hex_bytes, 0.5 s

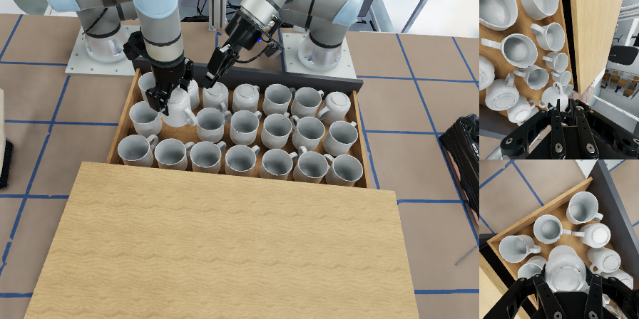R -123 634 521, 0 100 1, 56 -1 83, 74. L -35 559 527, -54 70 -46, -28 -67 -69, 26. Camera 795, 6 87 49, 100 -7 0

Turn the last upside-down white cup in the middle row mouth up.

8307CC6D04C7792A0D9E86FC88A7BA603795921B4B
